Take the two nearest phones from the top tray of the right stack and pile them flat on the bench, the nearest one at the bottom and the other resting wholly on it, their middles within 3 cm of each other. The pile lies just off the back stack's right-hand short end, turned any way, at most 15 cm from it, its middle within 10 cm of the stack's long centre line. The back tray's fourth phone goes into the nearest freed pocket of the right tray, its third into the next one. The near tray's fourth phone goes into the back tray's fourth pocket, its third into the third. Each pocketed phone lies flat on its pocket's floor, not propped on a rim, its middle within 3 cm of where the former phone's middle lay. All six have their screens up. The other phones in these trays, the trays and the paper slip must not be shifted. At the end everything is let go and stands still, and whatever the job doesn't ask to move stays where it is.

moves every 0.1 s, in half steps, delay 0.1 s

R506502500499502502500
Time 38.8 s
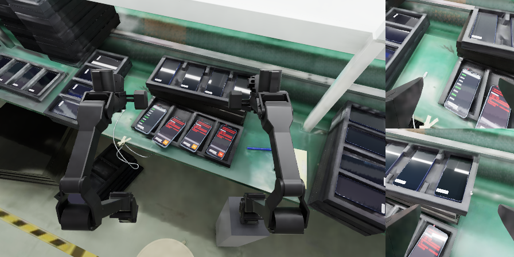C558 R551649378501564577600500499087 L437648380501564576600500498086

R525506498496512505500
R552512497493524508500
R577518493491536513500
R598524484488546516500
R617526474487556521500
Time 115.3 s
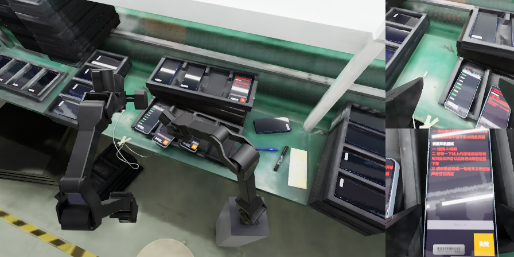C558 R497707366522591536587499450085 L437648380501564576600500498086

R500500500500502500473
R500500500500500500473
R498500499500500500484
R501500498500500500486
R500500500500500500486
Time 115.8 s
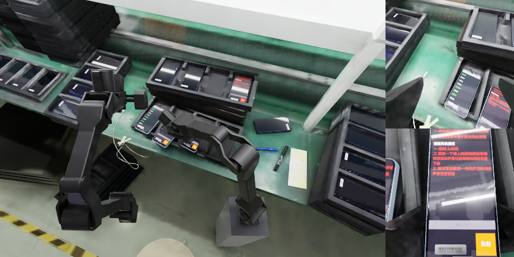C558 R497707366522591536586500449073 L437648380501564576600500498086

R500502500500500500486
R500490500
R501480498
R500458500
R500440500
R507428501502494501490
R511424502502490501490
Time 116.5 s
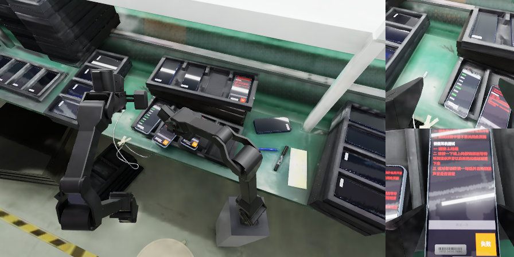C558 R498697366521591536587500450073 L437648380501564576600500498086

R518414500500484500490
R520404498501484498490
R520398498503482500490
R521400500503482500490
R518408500502484501490
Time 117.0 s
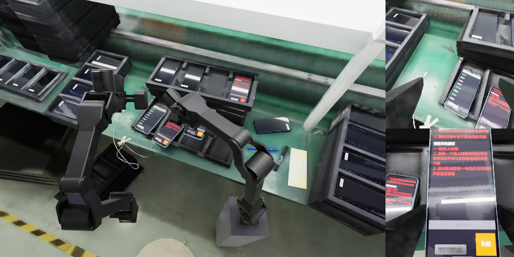C558 R502676366517591539592499462073 L437648380501564576600500498086

R517416499500486500490
R511450499500492500490
R503482500
hold
hold
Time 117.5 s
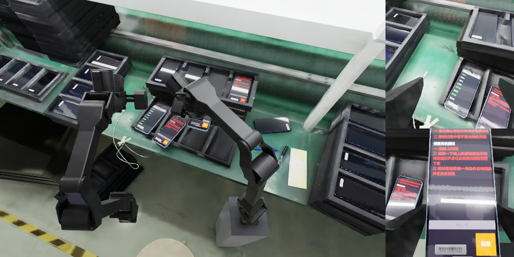C558 R505663365514591540595499469073 L437648380501564576600500498086

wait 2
R499498528503500500490
R507500596508500499490
R528504674517498499490
R558512715522498495490
R579516702522500493490
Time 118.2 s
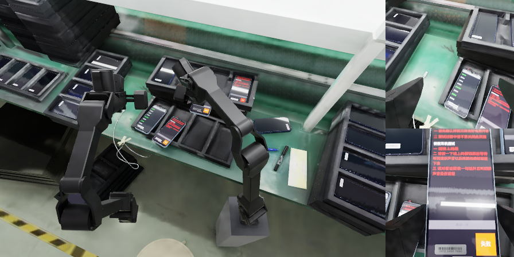C558 R510665395514586548595501470073 L437648380501564576600500498086

R569512638515500492490
R533502557507500495490
R504498511
hold
hold
